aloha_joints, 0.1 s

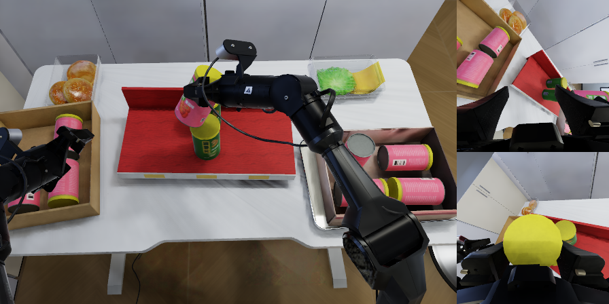R joints 27 112 -115 36 49 -2, 444 58 286, 44 72 -54, 46 -70 -55, 68. L joints 26 69 -60 -41 55 -5, 326 313 240, 71 -20 -67, 43 -63 64, 88. Camera -7 1 846, 48 1 -88, 1 -100 0
[0.461, 1.209, -1.051, -0.714, 0.957, -0.093, 0.89, 0.478, 1.948, -2.008, 0.637, 0.850, -0.043, 0.68]

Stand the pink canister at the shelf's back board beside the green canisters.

[0.428, 1.345, -1.166, -0.541, 1.002, -0.052, 0.88, 0.430, 1.908, -1.932, 0.539, 0.825, -0.178, 0.63]
